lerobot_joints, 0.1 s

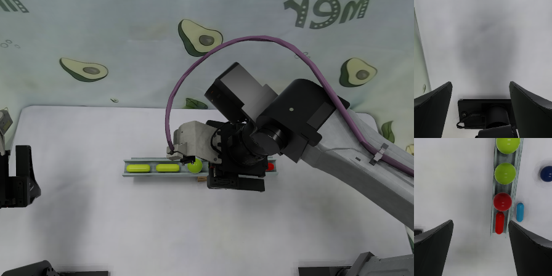R joints 46 94 87 -69 -14 -42, 212 -66 174, 0 34 -94, 100 0 0, 67. L joints 14 55 56 -67 6 13, 179 347 168, 42 0 -91, 0 -100 0, 70. Camera 42 2 729, 39 -2 -92, -2 -100 1
{"right_j1.pos": 46.0, "right_j2.pos": 93.8, "right_j3.pos": 86.9, "right_j4.pos": -68.7, "right_j5.pos": -13.7, "right_j6.pos": -42.1, "right_grip.pos": 77, "left_j1.pos": 14.4, "left_j2.pos": 55.4, "left_j3.pos": 56.2, "left_j4.pos": -66.6, "left_j5.pos": 5.9, "left_j6.pos": 13.3, "left_grip.pos": 81}

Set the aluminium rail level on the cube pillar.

{"right_j1.pos": 46.0, "right_j2.pos": 94.5, "right_j3.pos": 86.9, "right_j4.pos": -68.7, "right_j5.pos": -13.8, "right_j6.pos": -42.2, "right_grip.pos": 79, "left_j1.pos": 14.4, "left_j2.pos": 55.4, "left_j3.pos": 56.2, "left_j4.pos": -66.6, "left_j5.pos": 5.9, "left_j6.pos": 13.3, "left_grip.pos": 81}
